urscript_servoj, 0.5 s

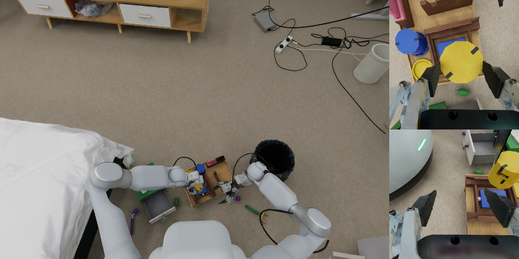R joints -20 40 -33 78 19 15 -71, 360 -115 230, -27 71 -65, 93 37 2, 76. L joints -34 -67 101 -95 -76 28 5, 429 -8 225, 10 -33 -94, -99 -16 -5, 62. Camera 46 -5 1562, 50 0 -87, -3 -100 -1
servoj([-0.3408, 0.7062, -0.5838, 1.3683, 0.3235, 0.2603, -1.2413]) # right
rq_move(63) # right
servoj([-0.5938, -1.1703, 1.7597, -1.6638, -1.3208, 0.4963, 0.0888]) # left
rq_move(99) # left

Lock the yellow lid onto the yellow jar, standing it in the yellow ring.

servoj([-0.3009, 0.6941, -0.6484, 1.3690, 0.3510, 0.2691, -1.2137]) # right
rq_move(61) # right
servoj([-0.5645, -1.2004, 1.7462, -1.5028, -1.6585, 0.5589, -0.0638]) # left
rq_move(202) # left
